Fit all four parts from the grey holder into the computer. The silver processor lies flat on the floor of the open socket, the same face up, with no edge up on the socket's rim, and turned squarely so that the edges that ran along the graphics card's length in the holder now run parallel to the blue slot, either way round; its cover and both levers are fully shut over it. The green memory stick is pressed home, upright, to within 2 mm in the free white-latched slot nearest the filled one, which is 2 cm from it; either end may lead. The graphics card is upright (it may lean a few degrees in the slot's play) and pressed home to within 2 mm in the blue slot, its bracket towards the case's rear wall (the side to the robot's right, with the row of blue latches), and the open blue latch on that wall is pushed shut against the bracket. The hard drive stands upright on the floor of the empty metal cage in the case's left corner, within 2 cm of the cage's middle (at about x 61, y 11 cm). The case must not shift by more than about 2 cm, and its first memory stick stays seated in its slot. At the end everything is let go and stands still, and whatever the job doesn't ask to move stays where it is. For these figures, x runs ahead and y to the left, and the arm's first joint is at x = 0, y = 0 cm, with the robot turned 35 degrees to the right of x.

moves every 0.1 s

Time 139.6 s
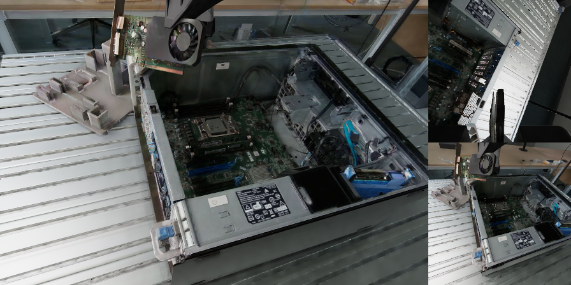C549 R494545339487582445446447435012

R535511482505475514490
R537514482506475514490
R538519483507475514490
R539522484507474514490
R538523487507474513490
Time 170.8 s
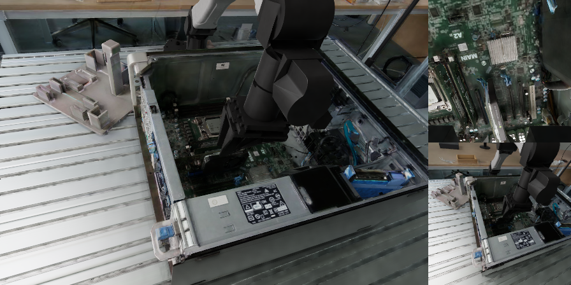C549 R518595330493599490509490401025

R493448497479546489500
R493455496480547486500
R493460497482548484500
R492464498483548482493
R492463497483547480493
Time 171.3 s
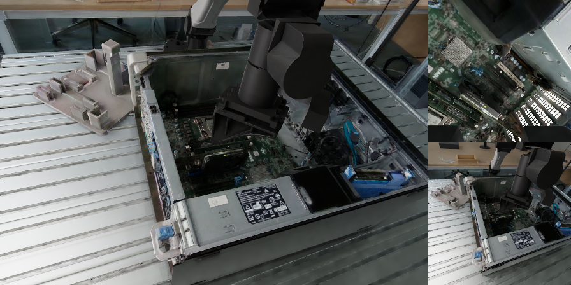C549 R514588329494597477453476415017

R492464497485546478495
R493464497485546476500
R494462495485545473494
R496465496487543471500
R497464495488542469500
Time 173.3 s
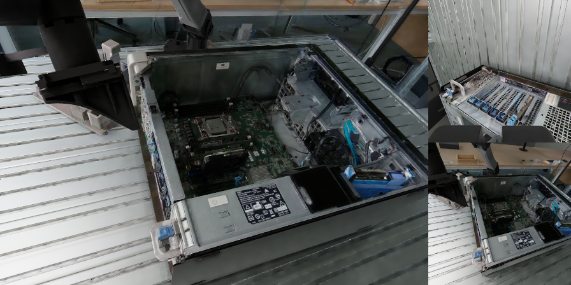C549 R482577320535580452480556580000

R508506497503510478500
R513502498499504486500
R514491498495501491500
R511479497493500495500
R510470497491499497500
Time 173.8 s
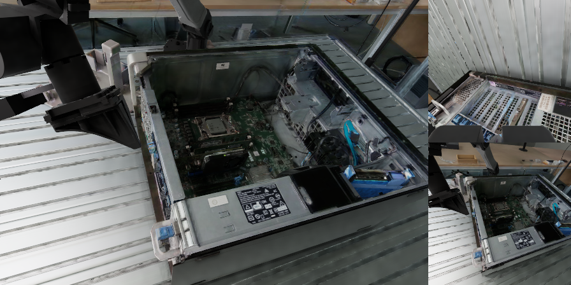C549 R482587320541579455495551586000

R510466498491498497500
R510467500492498497500
R511468501493498497500
R509472501494498498500
R507480501496498499500
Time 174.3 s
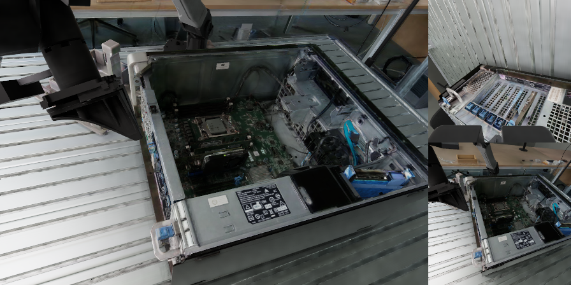C549 R483580319543575450495557582000

R505492500
R502500500
R500503500
R499503500
R499503501
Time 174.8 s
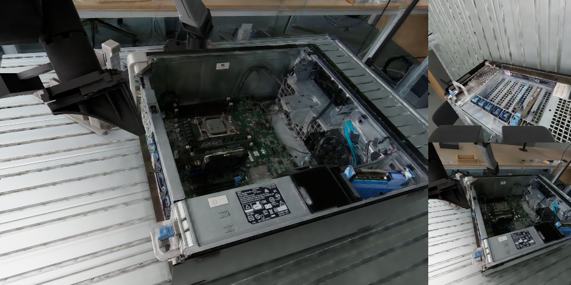C549 R484577319543574448495559580000

R499505501
R499507502
R499507501
R499507501
R499506500
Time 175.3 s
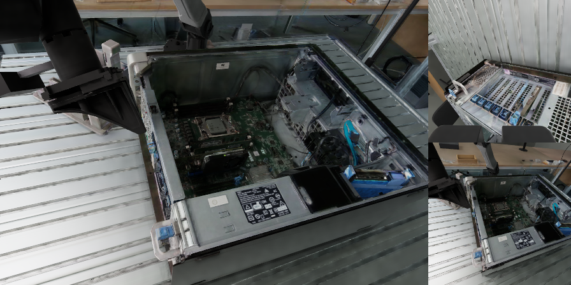C549 R484577320544574449495558581000

R499506500
R498506500
R498506499
R499506499
R499506499
R499505499
R499503500
hold
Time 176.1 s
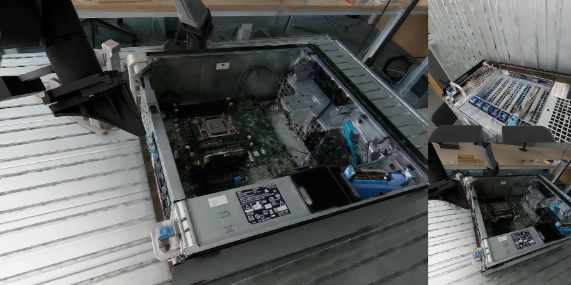C549 R484578319544575450495558582000

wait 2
R502505501
R505510502499500499500
R506513502
R507510501
R506499497494500501500
R504496495493500502500
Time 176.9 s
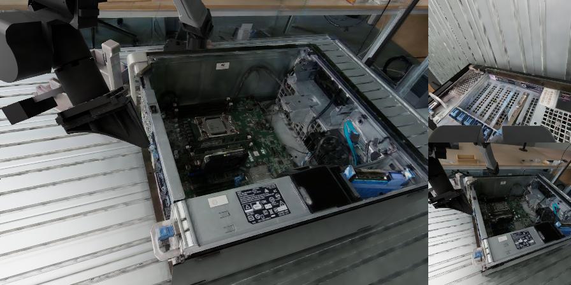C549 R486588321546576454496553585000

R504494496493500501500
R503492496493500502500
R503492496493500501500
R504491497493500501500
R506490498493500501500
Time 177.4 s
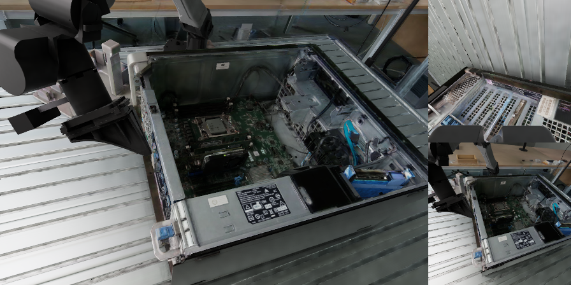C549 R486593321546576454496553584000

R508488499494500500500
R509483499493500500500
R509479498493500500500
R505477497493501501500
R501476496493501501500
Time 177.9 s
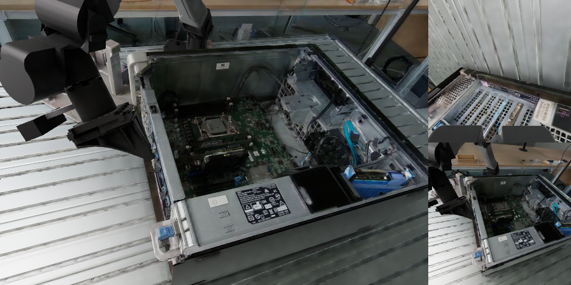C549 R487596321546576455496553585000

R499476496493501501500
R497477496493501502500
R498477496493501502500
R498477496493501502500
R501477497493501501500
R504477498493501501500
R506476499493501501500
R509476500493500500500
R510475500493500500500
R512475501493500500500
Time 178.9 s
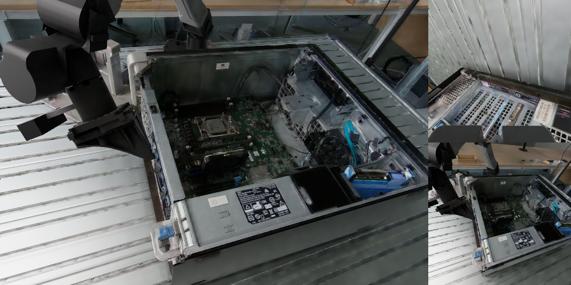C549 R487596321546576454496554584000

R512475501494500499500
R512476501494500499500
R512476501495499499500
R512476501495499499500
R512476501495499499500
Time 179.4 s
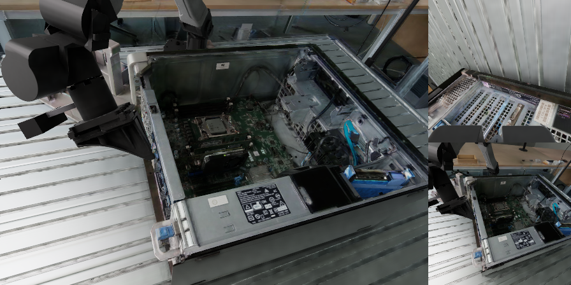C549 R487596321545576453496554584000

R512475501495499499500
R511476501495499498500
R511477501495498497500
R511482501496498496500
R510489501498498495500
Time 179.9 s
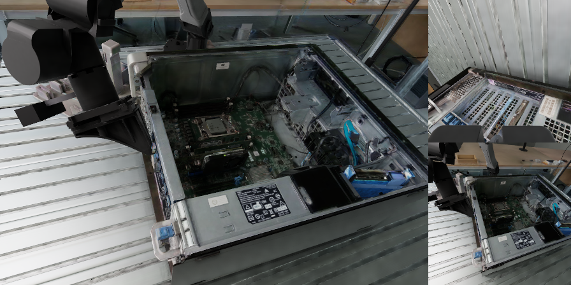C549 R487592321541576450495557582000

R510493502499498495500
R510493502499497495500
R502497499499498496500
R494501496499498497500
R485499493499498498500
R476498489499499499500
R468492486499499500520
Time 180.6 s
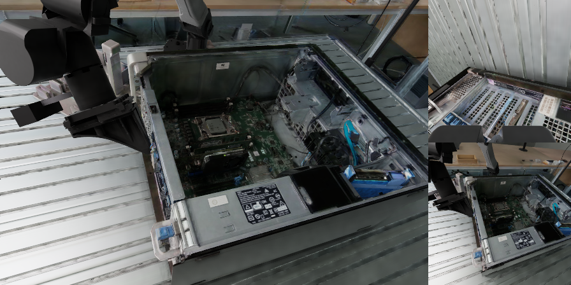C549 R486590320542576451495556583001

R462487484498500502520
R464490488500501503540
R464507497506502504528
R468528504511503503519
R470541507513503502500
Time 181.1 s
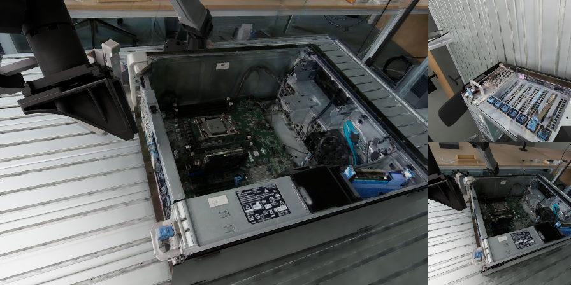C549 R482573314543570443493565575050

R472546507513503502500
R473543504511503503500
R472539501508503504500
R472536501507504505500
R474533500506504505500
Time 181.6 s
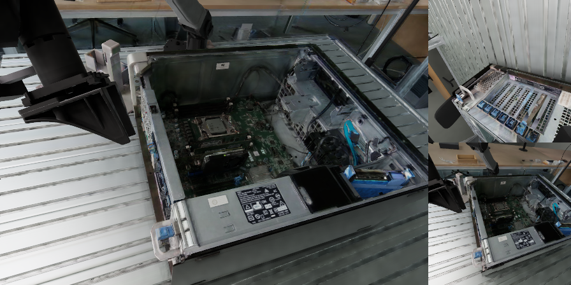C549 R479578316544573447494561579050

R481528500506503504500
R490520499504501503500
R497510499502500502500
hold
R502496499
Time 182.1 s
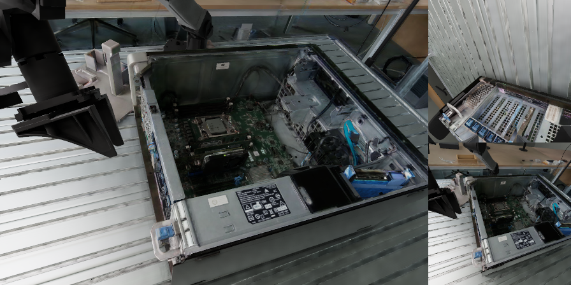C549 R475585316541577451494556582050

R502495499
R501495499
R501495499
R501495499
R501496500
R500496500
R500496499
R501496499
R501496499
R500497500
R500497500
R500497500
R501497500
R505494500499500500460
R511490501499500499460
R516488504499500498465
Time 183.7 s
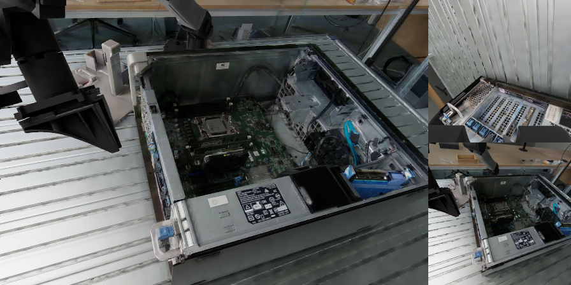C549 R475584316541577450494556582007

R521487506499499497486
R524490506499499497500
R523493503498499497500
R519497502498500497500
R516499500498500497500
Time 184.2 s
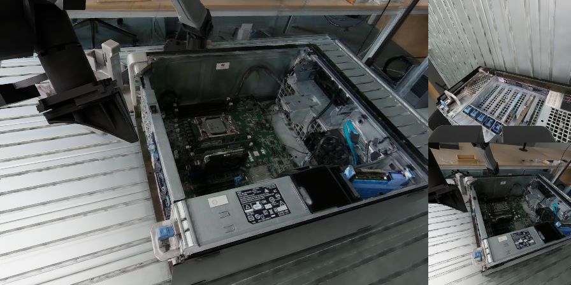C549 R482582319542576451494556582000

R513500500498500497500
R512500500498500497500
R512499500
R511500500
R511501500
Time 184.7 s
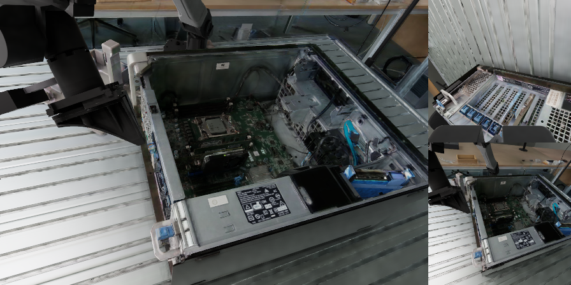C549 R484584320543575451495557582000

R510500500
R508499499
R507497499
R507497500
R507497500
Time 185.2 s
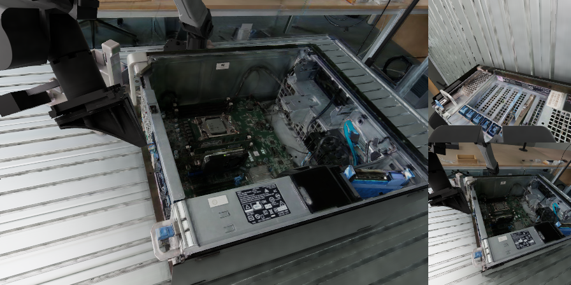C549 R484584319543575450495557582000

R507497501
R506497501
R504498500
hold
hold
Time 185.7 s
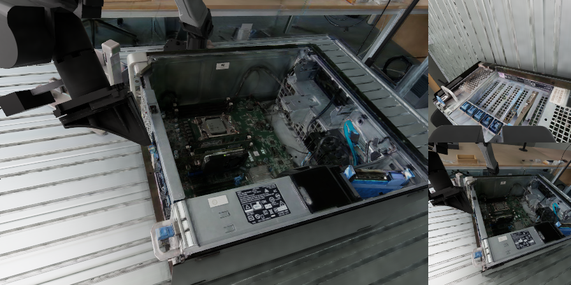C549 R486583319544574449495558581000

hold
hold
R500503501
R500505502
R500506502
R499505501
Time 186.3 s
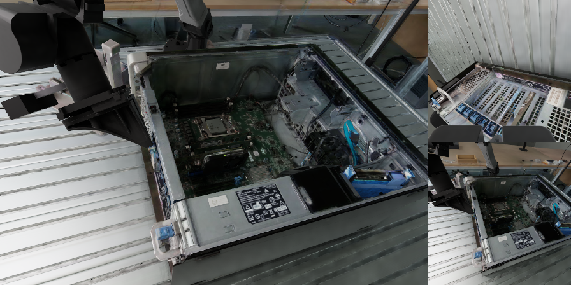C549 R487585320545574450496557582000

R499504499
R498503498
R499503499
R499503499
R500504500
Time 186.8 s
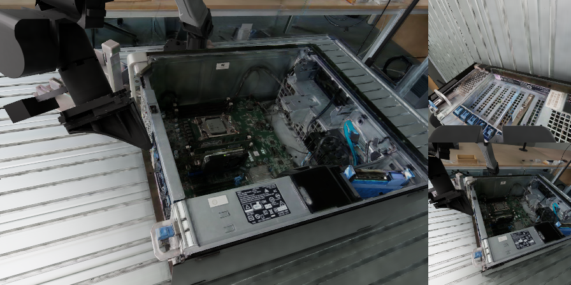C549 R487587320545574450496558582000

R501504500
R501503500
R502502500
R503501499
R503500500499499500500
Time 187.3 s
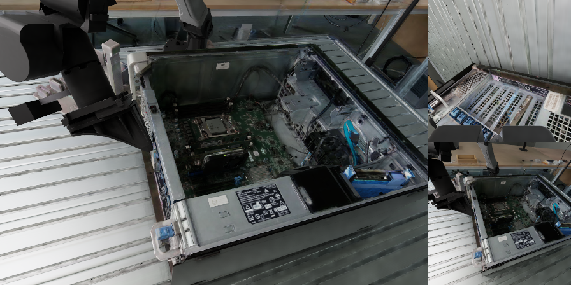C549 R487589320545574450496558582000

R504500500
R505500500
R506500501
R507500501
R507500501
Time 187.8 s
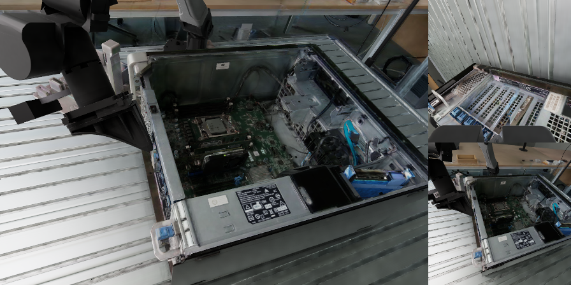C549 R487589320544574449496559581000

R507500501
R507500501
R507500501
R507500501
R507500501
R507500501
R506500501
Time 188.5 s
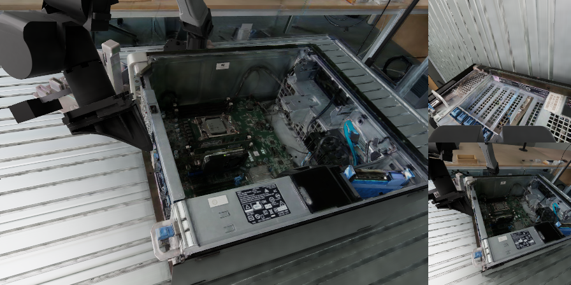C549 R487589320543574449496559581000

R506500501
R506500501
R507500502
R509501503501499497500
R510501503501499497500
R512501504501498497500
R512501504501498497500
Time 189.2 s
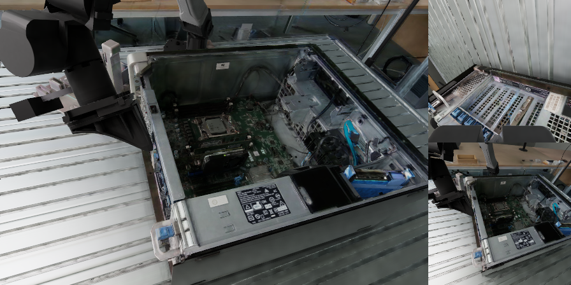C549 R487589321542574448497559581000

R512501504501497497500
R512501504502497497500
R511501504502497496500
R511501504502497496500
R511501504502497496500
R512501504502497496500
R512501504502497496500
R505501501502497497500
R499501498502497498500
R493501495502498499500
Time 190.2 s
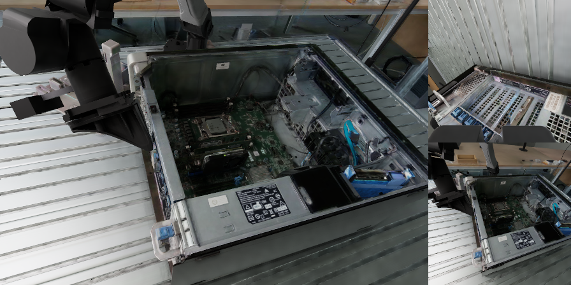C549 R487587320542574447496559580000

R486502493502498500500
R478502492
R471503494504500501500
R471499498505501501525
R473495502505501502525
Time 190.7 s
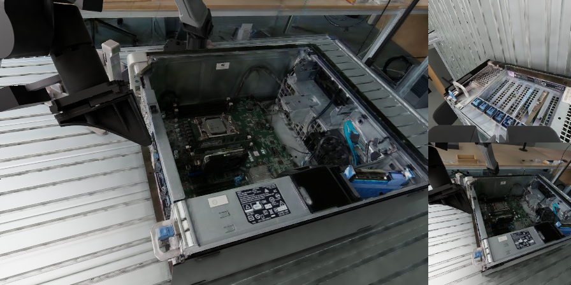C549 R487578316544572447493562578014

R478493506506502501540
R481493508506502500525
R481505508507502500516
R480516505507502500500
R478525503507502500500
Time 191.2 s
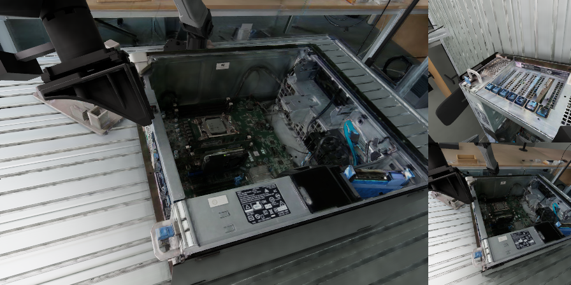C549 R488569318544572447493562578049

R477527501507502500500
R477525500505502501500
R477522499504502501500
R479519500503502501500
R484513500502502502500
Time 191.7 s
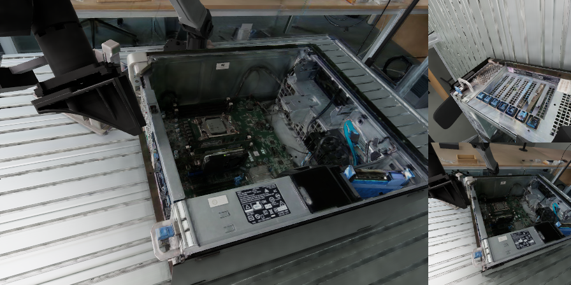C549 R483574318544574450495558581049

R492507500
R498501499
hold
hold
hold
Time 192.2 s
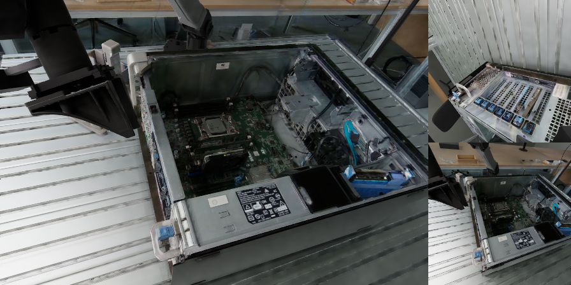C549 R482575318543575450495558582049

hold
hold
hold
R500498499
R500498499
R500498499
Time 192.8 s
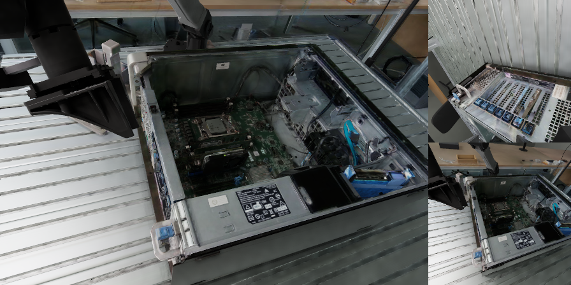C549 R481575318542575450494558582049

hold
hold
hold
hold
hold
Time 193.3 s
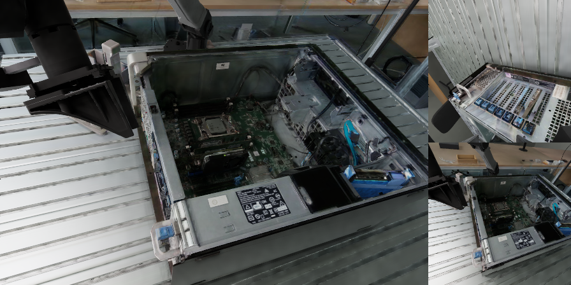C549 R481575318542575450494558582049

hold
hold
hold
hold
hold
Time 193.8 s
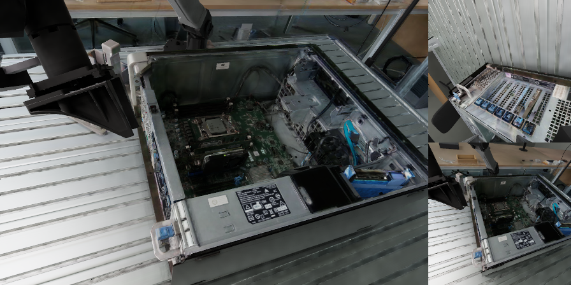C549 R481575318542575450494558581049

done
